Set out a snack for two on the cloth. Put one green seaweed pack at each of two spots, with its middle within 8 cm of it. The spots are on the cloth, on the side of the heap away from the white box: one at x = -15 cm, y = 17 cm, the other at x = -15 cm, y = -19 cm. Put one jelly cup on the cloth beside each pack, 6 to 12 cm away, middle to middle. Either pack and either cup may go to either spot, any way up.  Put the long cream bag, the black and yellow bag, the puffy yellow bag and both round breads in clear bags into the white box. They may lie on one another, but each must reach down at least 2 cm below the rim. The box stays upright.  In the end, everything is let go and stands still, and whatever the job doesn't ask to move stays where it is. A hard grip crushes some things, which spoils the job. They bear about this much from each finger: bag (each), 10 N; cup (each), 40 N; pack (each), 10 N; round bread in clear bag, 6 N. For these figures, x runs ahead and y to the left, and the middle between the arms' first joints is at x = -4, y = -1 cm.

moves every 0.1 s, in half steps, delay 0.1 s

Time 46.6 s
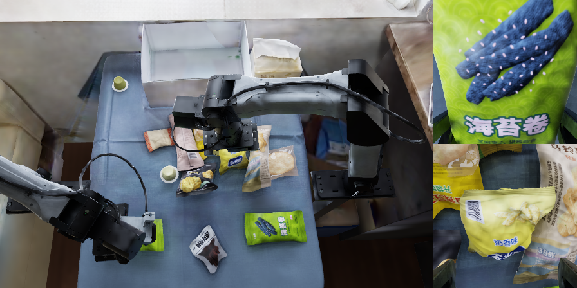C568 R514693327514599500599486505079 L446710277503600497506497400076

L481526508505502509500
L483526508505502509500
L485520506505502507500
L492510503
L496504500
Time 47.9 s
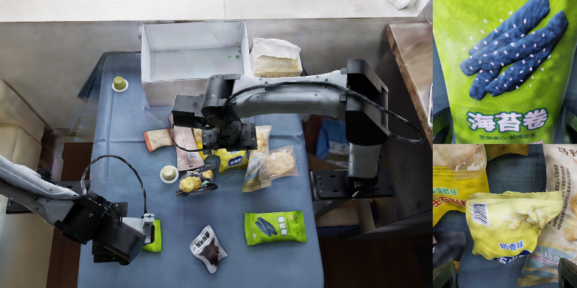C568 R512695327512599500599488506079 L444713278498600500505500400089

R510556501498512496500
R510550499498510496500
R512542497498508496500
R509532495500506496500
R509524495
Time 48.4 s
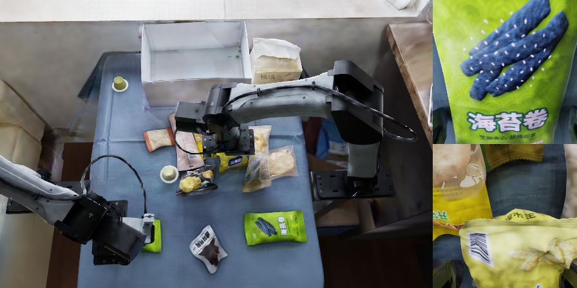C568 R513705328511599500599489502079 L444713278498600500505500400094

R507514495
R507508495
R507506495
R507506495
R507506495
R507506495
R506504495
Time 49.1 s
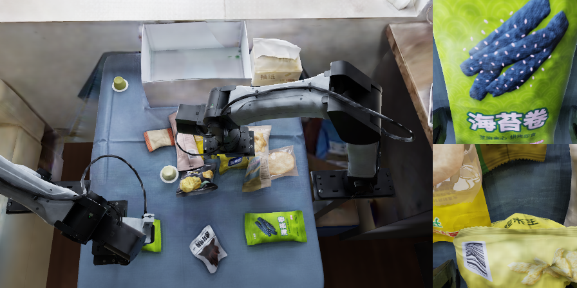C568 R513706328512599500599488501078 L444713278498600500505500400094

R506504495
R504502496
R504502496
hold
hold
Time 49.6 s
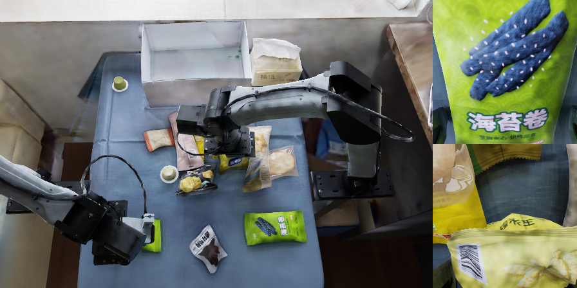C568 R513707328512599500599488500078 L444713278498600500505500400094

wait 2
R500500500498500500495 L515488492497500494500
R500500500498500500495 L530478484495500489500
R498500500498498500495 L531446486495510491500
R498500498500498502495 L529414491495522491500
R498500498500498502495 L529392523497548490500
R500498500500498500495 L532384553495572489500
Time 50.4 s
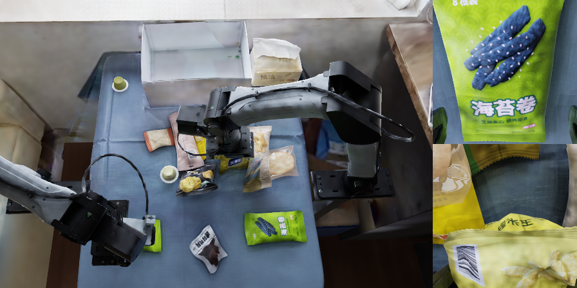C568 R514707328513599499599487500070 L445706278498600500498500400094

R500498500500498500495 L536406566497592488500
R496498500500500502495 L534428565497610490500
R496498500500500502495 L527444573499620494500
R498498500500500500495 L526444588499624494500
R500498502500500500495 L527444597497624492500
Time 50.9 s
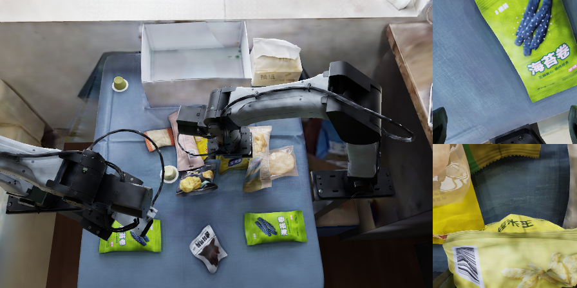C568 R514707328513599499599487500062 L449692294497600500442498419094

R498498502500500502495 L528444603499626492500
R496498500500500502495 L525448596499618492500
R498498500500498500509 L522454588499610494500
L518464572500592496500
L515468563500580498500
